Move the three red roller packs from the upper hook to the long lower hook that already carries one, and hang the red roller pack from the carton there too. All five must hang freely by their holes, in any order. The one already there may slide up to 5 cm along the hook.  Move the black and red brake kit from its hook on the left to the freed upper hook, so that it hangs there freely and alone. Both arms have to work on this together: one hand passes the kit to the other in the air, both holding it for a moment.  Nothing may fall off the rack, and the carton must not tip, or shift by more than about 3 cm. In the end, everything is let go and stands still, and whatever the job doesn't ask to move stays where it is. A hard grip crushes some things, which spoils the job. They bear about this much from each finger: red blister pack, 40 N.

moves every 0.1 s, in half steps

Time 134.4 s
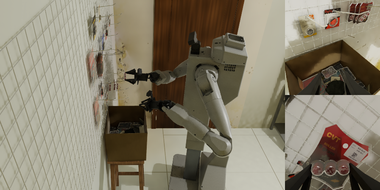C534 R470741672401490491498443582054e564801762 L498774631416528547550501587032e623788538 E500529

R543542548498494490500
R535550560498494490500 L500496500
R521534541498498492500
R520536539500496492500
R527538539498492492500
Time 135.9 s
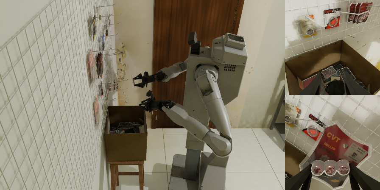C534 R483769697403508477476449582054e592797797 L498774631416528547550501587032e623788538 E500529

R486504513 L500496500
R486504503
R484502501
R484504503e489484506 L500496500
R488502501e489484506 L500496500
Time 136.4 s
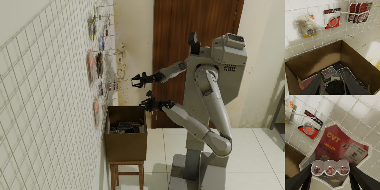C534 R480772698403508477477448582054e592796797 L498774631416528547550501587032e623788538 E500529

R486500503
R485498505
R491498504 L500496500
R496496501 L500496500
R500496500 L500496500
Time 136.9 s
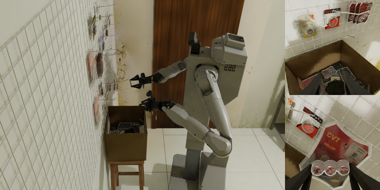C534 R477773699403508478477448582054e591795798 L498774631416528547550501587032e623788538 E500529

R500494500 L500496500
R500494500 L500496500
R500494500 L500496500
R500494500 L500496500
R500496500 L500496500
R500496500 L500496500
R500496502 L500496500
R500496500 L500496500
hold
L500496500
R500496502 L500496500
R496498501 L500496500
R490500500 L500496500
R488498501
R486498503
R488500501 L500496500
R488502501 L500496500
